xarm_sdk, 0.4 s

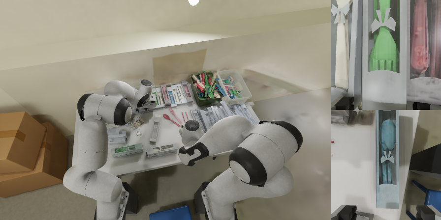R 245 -144 106, -1 -2 -100, -93 -37 1, 63. L 574 170 43, -5 22 -97, 22 -95 -23, 62. Camera -164 -18 1148, 55 1 -84, -1 -100 -2
right.set_servo_cartesian([244.9, -143.7, 106.0, 179.3, -0.9, -68.3])
right.set_gripper_position(682)
left.set_servo_cartesian([573.6, 169.8, 42.8, -166.8, -0.1, 12.8])
left.set_gripper_position(680)

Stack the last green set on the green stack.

right.set_servo_cartesian([243.1, -146.0, 110.8, 179.8, -0.4, -68.1])
right.set_gripper_position(683)
left.set_servo_cartesian([572.2, 168.9, 39.7, -166.9, -0.1, 12.9])
left.set_gripper_position(681)
